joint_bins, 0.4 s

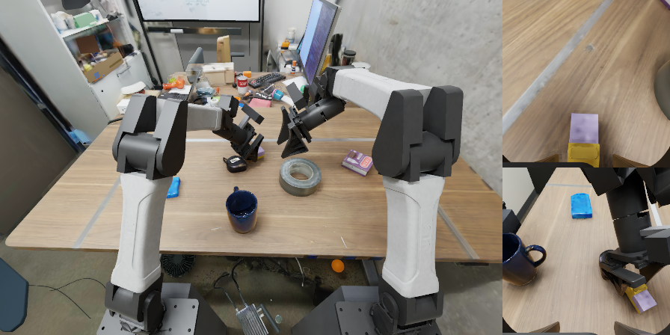R joints 10 127 116 -75 -56 -83, 411 -58 131, -11 82 -56, 99 11 -4, 63. L joints -15 130 98 -23 30 33, 494 46 24, 33 -62 -71, -85 -52 5, 62. Camera -61 26 545, 69 2 -73, 2 -100 -1

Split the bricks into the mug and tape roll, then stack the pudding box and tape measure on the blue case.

128 128 128 128 128 128 216 128 128 127 130 129 129 215
